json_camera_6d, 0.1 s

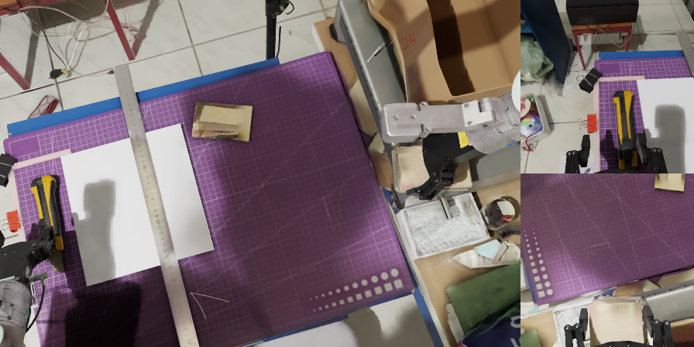R 223 -11 851, -40 30 86, -7 -95 30, 69. L -362 92 885, -21 -51 83, 96 -26 9, 58. Camera 961, 0 -30 -95
{"right": {"position": [0.223, -0.011, 0.851], "rotation": [-0.912, -0.063, -0.404, -0.067, -0.952, 0.298], "gripper": 0.069}, "left": {"position": [-0.362, 0.092, 0.885], "rotation": [-0.171, -0.821, -0.544, 0.962, -0.260, 0.089], "gripper": 0.058}}

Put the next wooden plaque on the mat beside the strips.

{"right": {"position": [0.222, -0.011, 0.852], "rotation": [-0.912, -0.063, -0.404, -0.067, -0.951, 0.300], "gripper": 0.053}, "left": {"position": [-0.362, 0.092, 0.885], "rotation": [-0.171, -0.822, -0.544, 0.962, -0.259, 0.090], "gripper": 0.059}}
